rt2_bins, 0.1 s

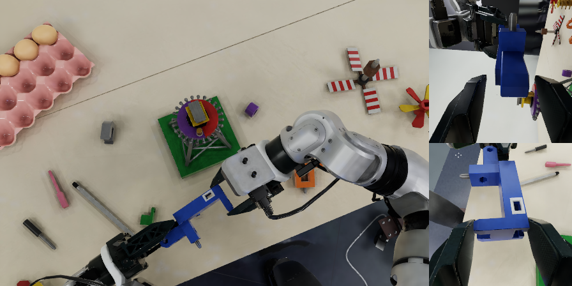R 236 3 180, -16 77 -61, 98 21 2, 43. L 226 92 158, 23 -96 14, 4 -14 -99, 43. Camera 141 53 829, 26 -9 -96, -33 -94 0

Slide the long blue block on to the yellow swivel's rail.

0 128 128 128 128 128 128 255 129 124 129 128 128 129 123
